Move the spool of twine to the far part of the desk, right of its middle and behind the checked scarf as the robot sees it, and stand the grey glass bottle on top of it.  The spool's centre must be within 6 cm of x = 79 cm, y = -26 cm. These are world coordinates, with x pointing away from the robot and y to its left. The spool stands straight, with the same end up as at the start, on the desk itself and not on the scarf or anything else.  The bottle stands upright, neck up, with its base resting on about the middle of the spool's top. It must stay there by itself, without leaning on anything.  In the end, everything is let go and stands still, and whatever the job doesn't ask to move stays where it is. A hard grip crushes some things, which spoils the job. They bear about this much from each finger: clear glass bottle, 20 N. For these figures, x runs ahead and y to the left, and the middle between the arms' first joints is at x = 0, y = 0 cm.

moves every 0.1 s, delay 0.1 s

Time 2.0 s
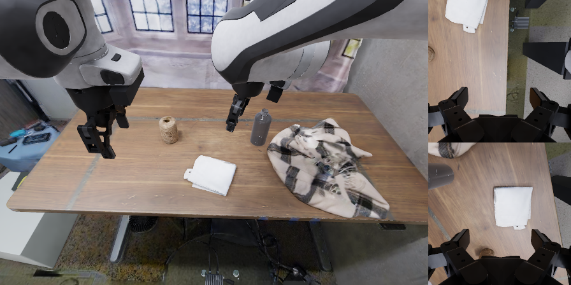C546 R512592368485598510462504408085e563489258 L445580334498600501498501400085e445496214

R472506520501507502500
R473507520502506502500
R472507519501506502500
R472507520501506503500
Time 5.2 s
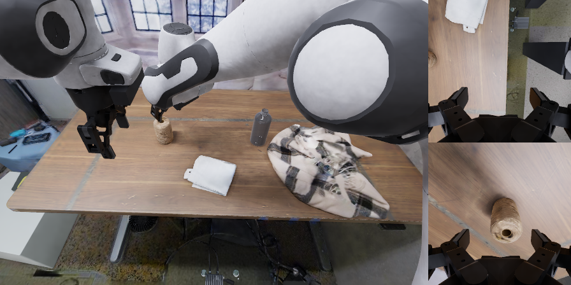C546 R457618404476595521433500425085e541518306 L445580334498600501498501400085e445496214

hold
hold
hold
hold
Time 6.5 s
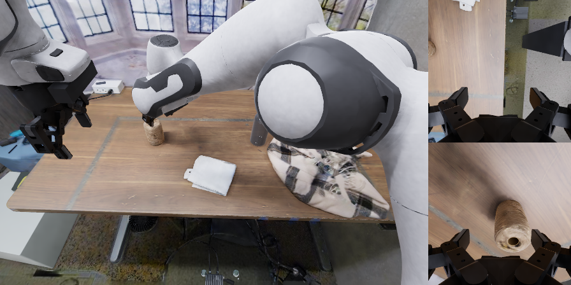C546 R447627406477595521433500425085e534529310 L422577330498600501499501400085e446497213

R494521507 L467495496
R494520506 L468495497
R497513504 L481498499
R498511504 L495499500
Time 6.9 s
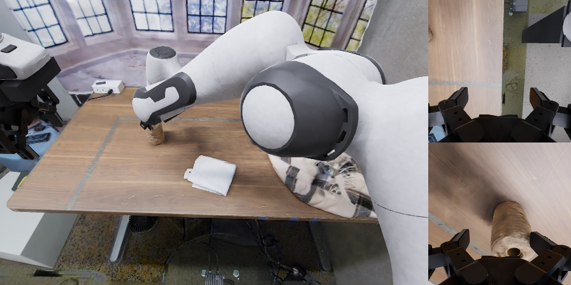C546 R445634408476595521433500425085e532534312 L411575329498600501499501400085e446497213

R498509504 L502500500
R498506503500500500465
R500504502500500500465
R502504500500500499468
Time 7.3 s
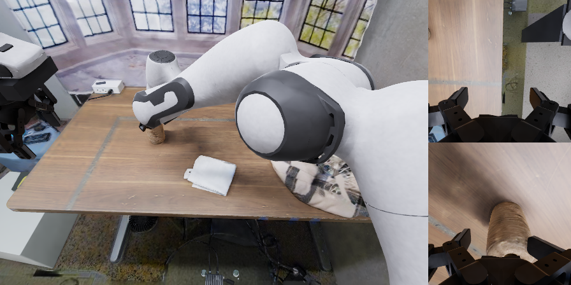C546 R443636409476595521433500425077e531537312 L410575329498600501498501400085e446497214

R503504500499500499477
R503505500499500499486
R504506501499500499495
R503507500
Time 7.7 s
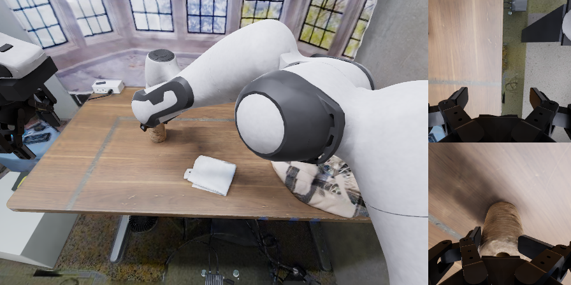C546 R443635409476595521433500425053e530536312 L410575329498600501498501400085e446497214

R503506500
R503506500
R503506500
R503506500
R503506500
R503507500
R503500500
R502493500
R502488500
R501485500
R500488499
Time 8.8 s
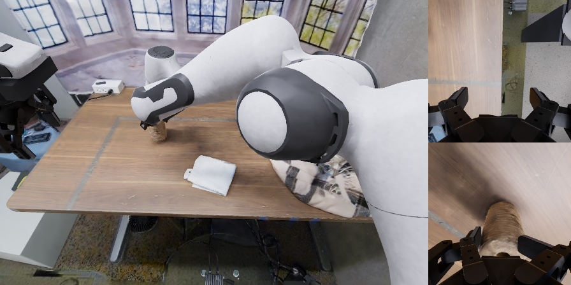C546 R444632409477595521433501426053e531535312 L410575329498600501498501400085e446497214

R500493498
R500493499
R500491499
R500490499
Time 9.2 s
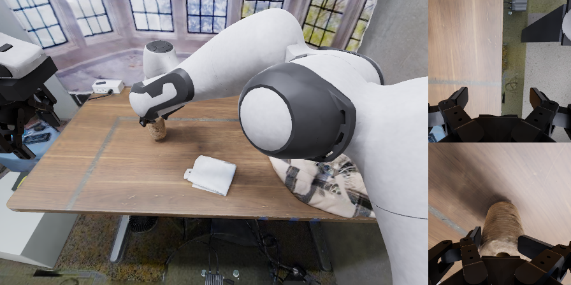C546 R444629409477595521433501426053e531534311 L410575329498600501498501400085e446497214

R500493499
R500497499
hold
hold
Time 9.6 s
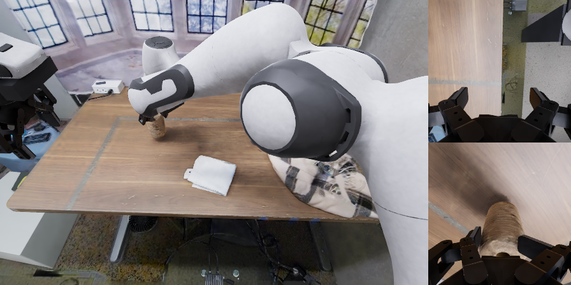C546 R444627409478595521433501426053e531533311 L410575329498600501498501400085e446497214

R499498500
hold
hold
hold
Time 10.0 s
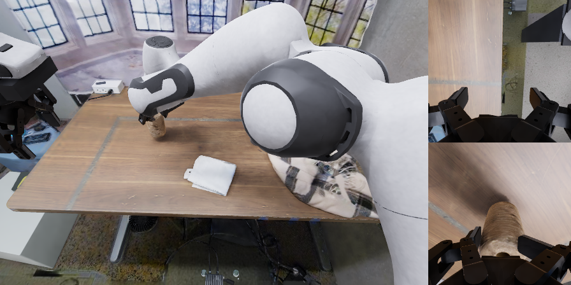C546 R444627409477595520433500425053e531533311 L410575329498600501498501400085e446497214

hold
R500503500
R500506500
R500507500
R499507500
R500506501
R500506501
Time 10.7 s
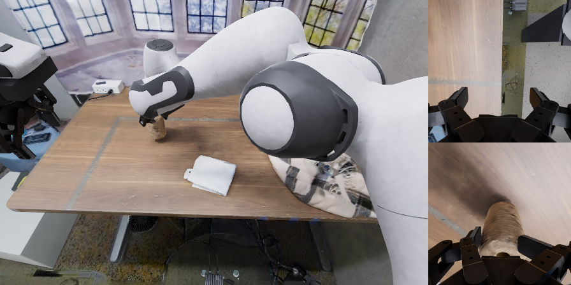C546 R444630409477595520433500425053e531534311 L410575329498600501498501400085e446497214

R500507501
R500507501
R500507501
R500506501
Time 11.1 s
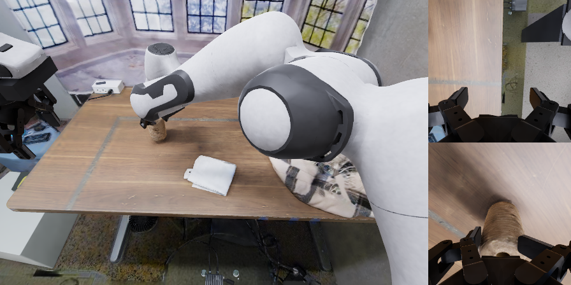C546 R444632409477595520433499425053e531535312 L410575329498600501498501400085e446497214

R499506501
R499506501
R499506501
R500505502
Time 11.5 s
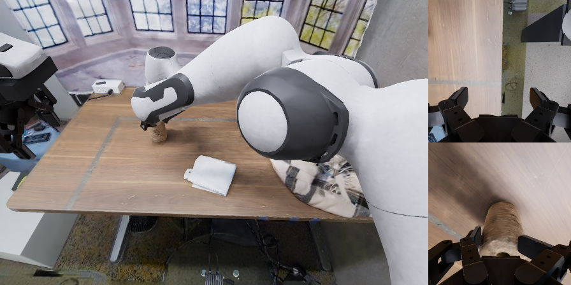C546 R444634409477595520434499425053e531536312 L410575329498600501498501400085e446497214

R500504502
R500504502
R499506501
R499505501501500500532
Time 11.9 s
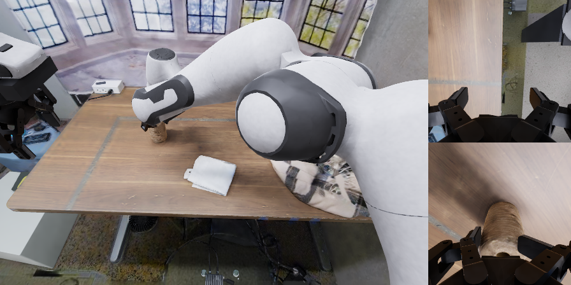C546 R444635409477595520433499425053e531536312 L410575329498600501498501400085e446497214

R500500500500500500532
R500500500500500500530
R500499500500500500521
R500502499500500500513
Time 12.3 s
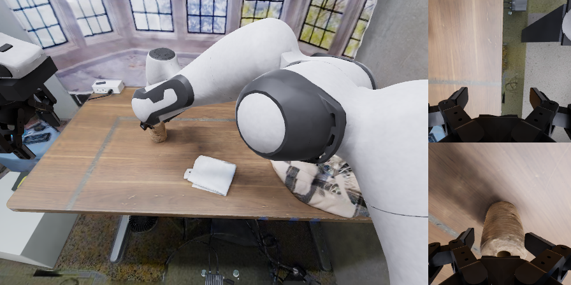C546 R444635409476595520433499425080e531536312 L410575329498600501498501400085e446497214

R500503499
hold
hold
hold
R494504502
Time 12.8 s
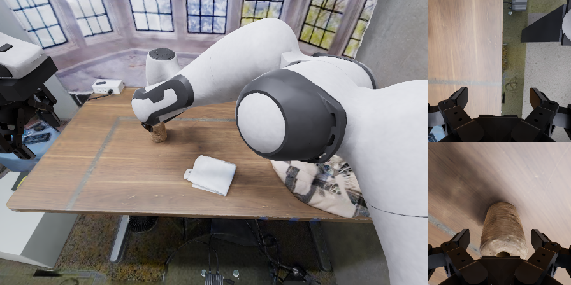C546 R444635409476595520434499425085e530537312 L410575329498600501498501400085e446497214

R488506505
R487507507
R490506509
R496502506500500499465
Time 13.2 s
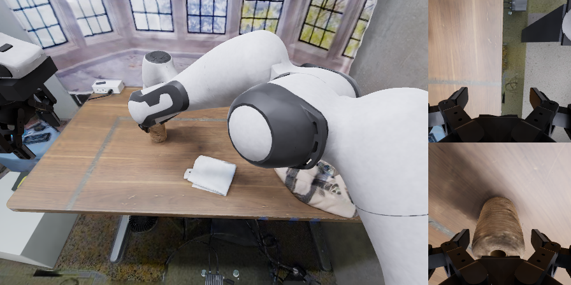C546 R440638410476595520434499425085e528541313 L410575329498600501498501400085e446497214

R499500503500500499465
R501500500500500499468
R501500500500500499477
R501500500500500499484
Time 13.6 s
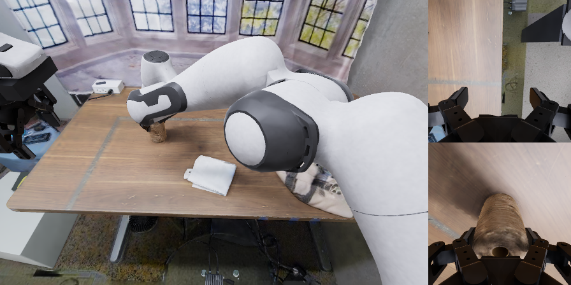C546 R439638412476595520434499425065e527544314 L410575329498600501498501400085e446497214

R501500500500500499485
R501500500500500499485
hold
hold
hold
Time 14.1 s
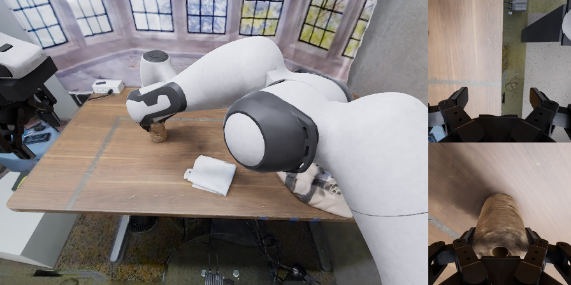C546 R439638411477595520434500425065e527544313 L410575329498600501498501400085e446497214

hold
R501494500
R501487500
R500475500
R500468499
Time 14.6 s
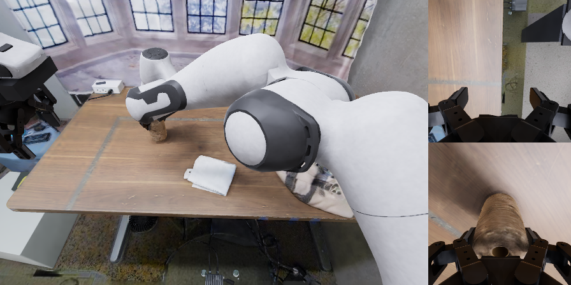C546 R439635412477595520434500425065e527542313 L410575329498600501498501400085e446497214

R499479498
R499495498
R499504499
R498501500
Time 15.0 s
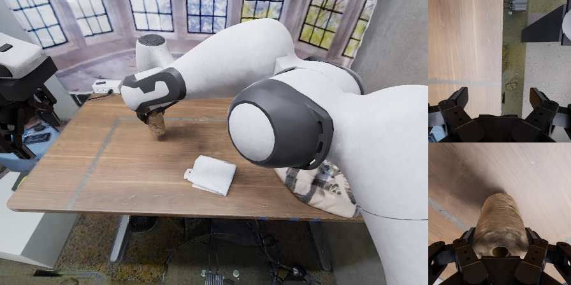C546 R439628412478595520434500425065e528539312 L410575329498600501498501400085e446497214

R499497500
R499498499
hold
R499498499
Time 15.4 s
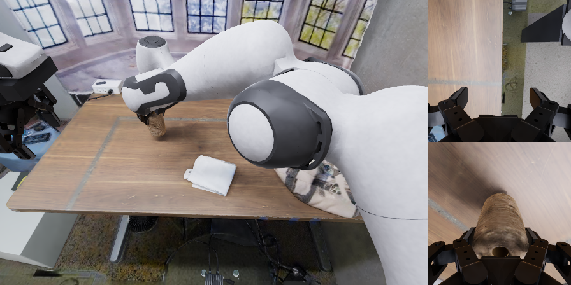C546 R439628412478595520434500425065e528539312 L410575329498600501498501400085e446497214

R499498500
hold
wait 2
R509491502
R518483504
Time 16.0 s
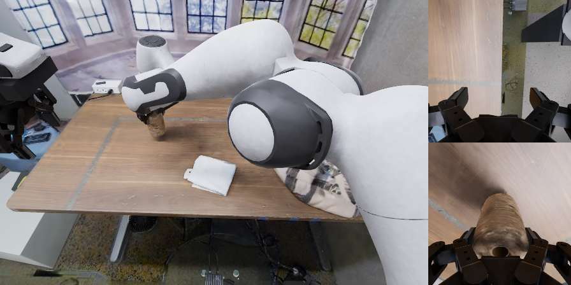C546 R439628412478595520434500425065e529538312 L410575329498600501498501400085e446497214

R527478506500501501490
R528480505500502501490
R528486505500503500490
R528488505500504500490
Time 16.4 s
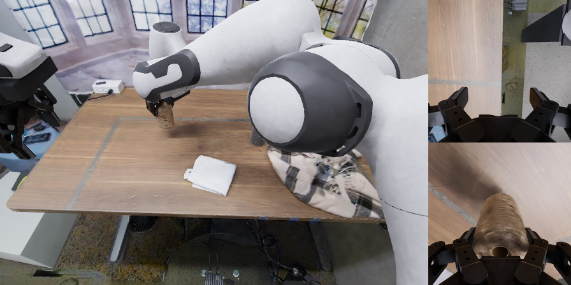C546 R450620415477595521432500427065e534530311 L410575329498600501498501400085e446497214

R530490506500504500490
R531492507500504500490
R532495507500504500490
R532496507500505501490
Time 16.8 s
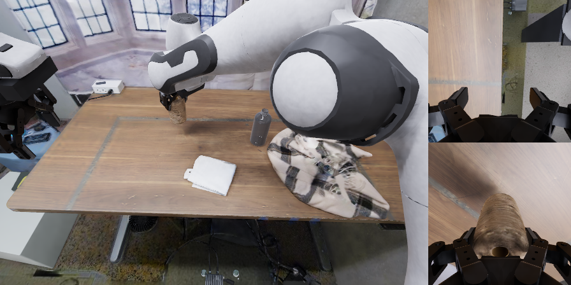C546 R464616418479595522427500431065e540524310 L410575329498600501498501400085e446497214

R532498507501505501490
R532499507501505500490
R531500507500505500490
R531499507500506500490
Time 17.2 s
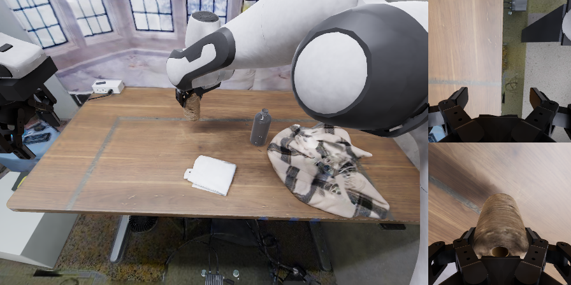C546 R478615422481595524422500437065e545520309 L410575329498600501498501400085e446497214

R532498508500506500490
R532499507500506500490
R531500507500506501490
R532500508501506500490
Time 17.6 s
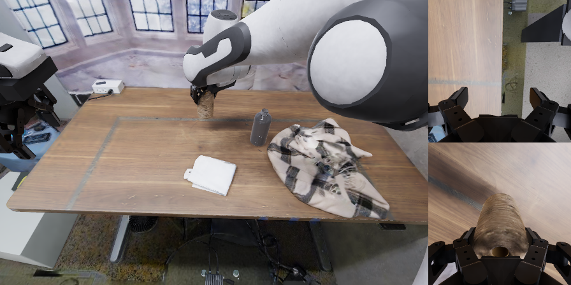C546 R491615425483595525417500445065e549518308 L410575329498600501498501400085e446497214

R532500507500506500490
R531499507500506500490
R531499507500506500490
R532499508500506500490
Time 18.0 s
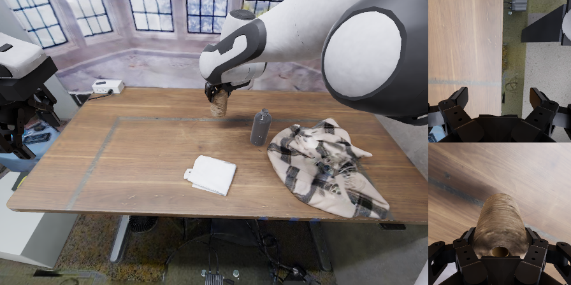C546 R506615429485595527412500453065e553516308 L410575329498600501498501400085e446497214

R531499508500506500490
R531499508501506500490
R531500507501506500490
R531500507500506501490
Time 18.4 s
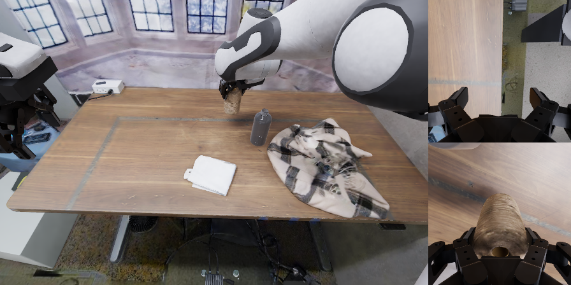C546 R519615433488595529408500461065e556515309 L410575329498600501498501400085e446497214

R532499508500505500490
R532499509500505500490
R531499508500505500490
R530500508500505500490
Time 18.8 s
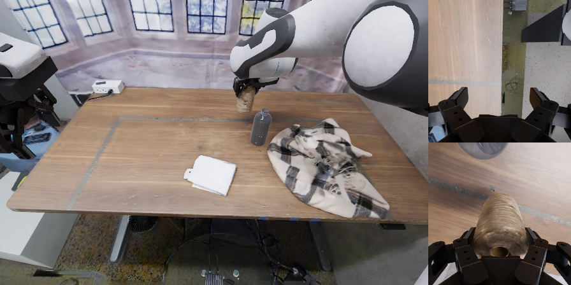C546 R534615436490595530405500469065e560515309 L410575329498600501498501400085e446497214

R531500509500505500490
R531500509500505500490
R531500509500504500490
R531500509500504500490
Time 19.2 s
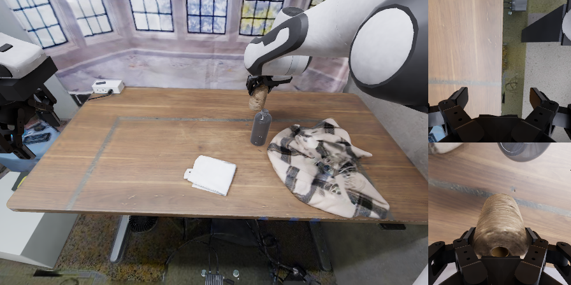C546 R547615439493595531403500477065e564516310 L410575329498600501498501400085e446497214

R531503510500504501490
R531506510500503500490
R529511509499502500490
R527515508499502500490
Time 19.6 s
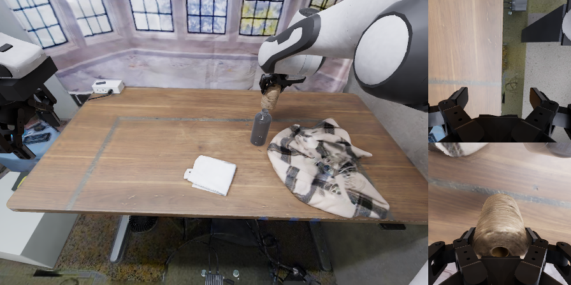C546 R561617443494595531402500482065e567519313 L410575329498600501498501400085e446497214

R522520508
R520524507
R509515505
R504513504
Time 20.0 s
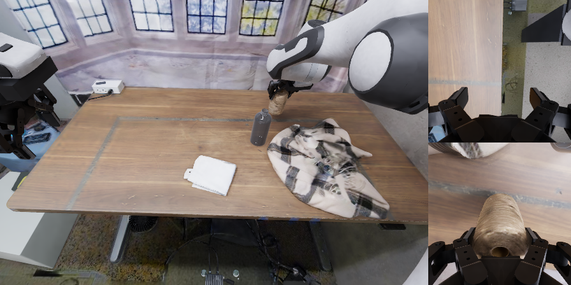C546 R572627445495595530401500484065e571525317 L410575329498600501498501400085e446497214

R502513503
R505518503
R505515503
R502508503
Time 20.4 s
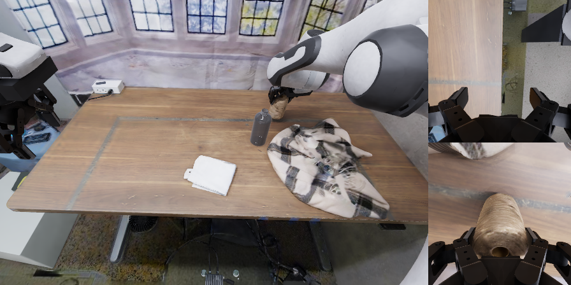C546 R573633446495595530401500484065e571528319 L410575329498600501498501400085e446497214

R500506502
R501508502
R501508502
R500506502
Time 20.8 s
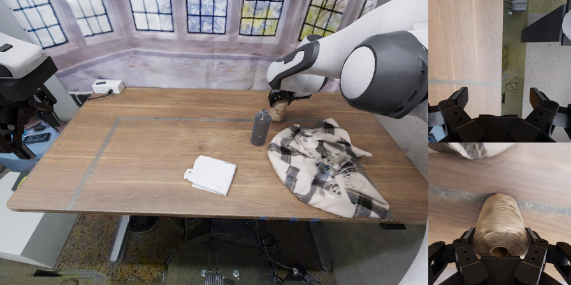C546 R574636446495595530401500484065e572530320 L410575329498600501498501400085e446497214

R500506502
R500507502
R501504502501500500520
R500500502501500500520
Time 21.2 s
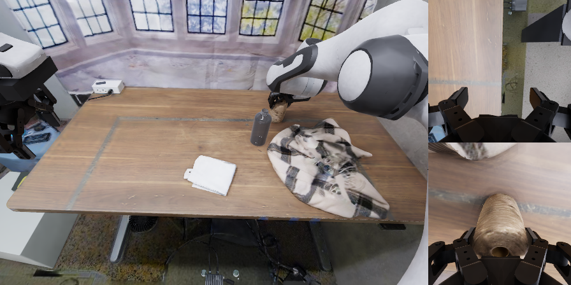C546 R574638446495595530401500484065e572531321 L410575329498600501498501400085e446497214

R499500501500500501520
R499501500500500501512
hold
hold
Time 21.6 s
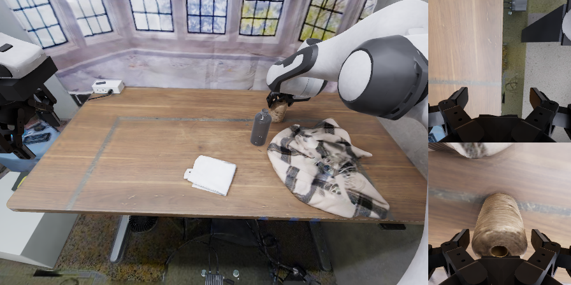C546 R574638446495595531401500484085e572531321 L410575329498600501498501400085e446497214

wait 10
R501488496
R502475492
R501465487
R500466485
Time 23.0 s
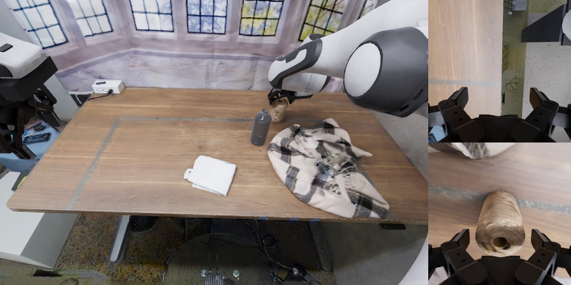C546 R574632445494595531401499484085e572527318 L410575329498600501498501400085e446497214

R496472484
R493474482
R488475479
R485476478
